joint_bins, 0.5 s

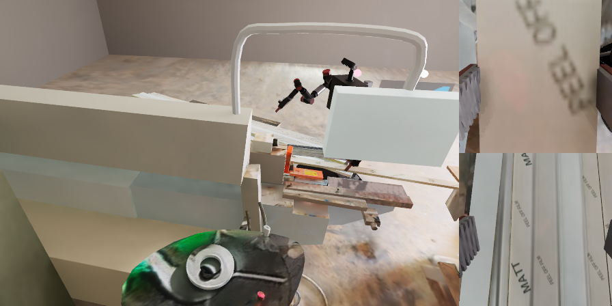R joints 159 -119 -94 -63 -42 114 47, 526 -186 340, 41 -38 -83, -69 -72 -1, 70. L joints -91 -50 44 -115 -60 122 33, 291 653 263, 33 -16 -93, -42 -91 0, 58. Camera 1347 2086 1412, -13 -83 -55, -99 16 0

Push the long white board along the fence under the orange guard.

128 128 128 128 128 128 128 255 135 130 109 134 125 132 141 64
